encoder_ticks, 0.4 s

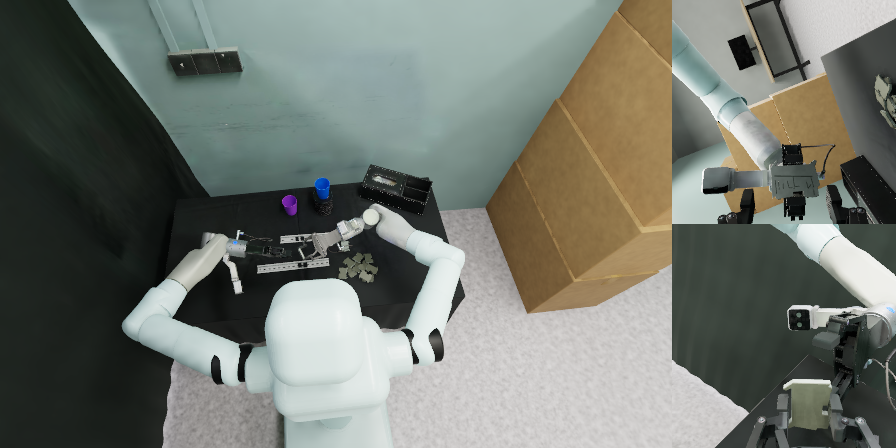R joints 77 32 -99 -70 73 -39 68, 376 53 261, -39 92 -5, 86 38 33, 32. L joints -68 61 83 -84 80 -54 61, 370 112 271, -17 -97 -15, 33 9 -94, 59. Camera -177 -25 1336, 52 -3 -85, -10 -100 -2
2923,2411,918,1251,2879,1606,2818,32,1270,2736,2989,1090,2961,1431,2741,59

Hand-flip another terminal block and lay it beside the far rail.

2924,2410,917,1251,2879,1606,2817,21,1267,2718,2990,1092,2948,1421,2717,59
